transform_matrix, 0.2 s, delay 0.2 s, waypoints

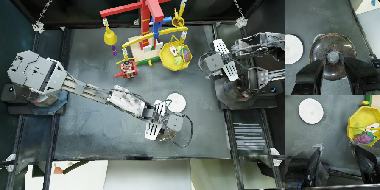R 27 -256 219, 5 42 -91, 91 35 22, 52. L -180 -96 115, -19 -50 -84, -94 33 1, 25. Camera -257 -3 828, 29 0 -96, -2 -100 0
right matrix: -0.404 0.913 0.053 0.027 0.838 0.346 0.422 -0.256 0.367 0.215 -0.905 0.219; gripper: 0.052
left matrix: -0.270 -0.945 -0.187 -0.180 -0.801 0.328 -0.502 -0.096 0.535 0.014 -0.845 0.115; gripper: 0.025

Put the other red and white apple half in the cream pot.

right matrix: -0.404 0.913 0.055 0.028 0.839 0.346 0.419 -0.255 0.363 0.216 -0.906 0.219; gripper: 0.051
left matrix: -0.271 -0.943 -0.195 -0.183 -0.787 0.333 -0.519 -0.100 0.554 0.013 -0.832 0.122; gripper: 0.000
